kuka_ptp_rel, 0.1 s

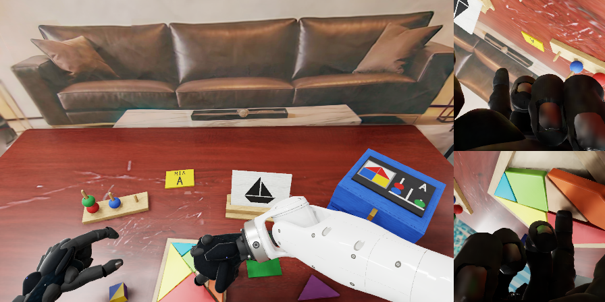R joints -41 -66 6 -64 -102 -31 -48, 391 20 21, 2 0 -100, -5 -100 0, 38, tips -59 -131 167, -30 -174 164, -30 -151 102, -14 -149 95, -3 -130 70. L joints 122 -81 -103 -109 41 -17 -2, 388 217 130, 40 -87 -30, 90 43 -3, 49, tips -38 126 204, -19 177 195, -1 133 118, 2 131 100, 14 126 83. Camera 165 -9 616, 73 1 -68, 1 -100 0

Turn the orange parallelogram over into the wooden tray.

R: PTP_REL {A1 0.10, A2 -0.48, A3 0.01, A4 0.47, A5 0.01, A6 -0.06, A7 0.01}
R: GRIP(42.0)
L: GRIP(51.4)
